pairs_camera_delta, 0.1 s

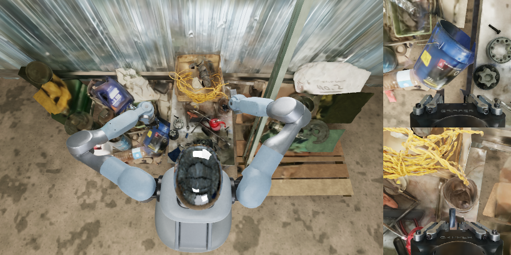R 243 -137 1334, -7 1 100, 98 -17 7, 12. L -256 7 1303, 0 35 94, 100 -4 2, 30. Camera 1388, 0 -35 -94

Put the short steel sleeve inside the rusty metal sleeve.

R: position x=-1 y=-2 z=+0 rotation rx=+0.1 ry=+0.0 rz=+0.0 grip=-12 | L: position x=+0 y=+0 z=+0 rotation rx=+0.0 ry=+0.0 rz=-0.1 grip=-1
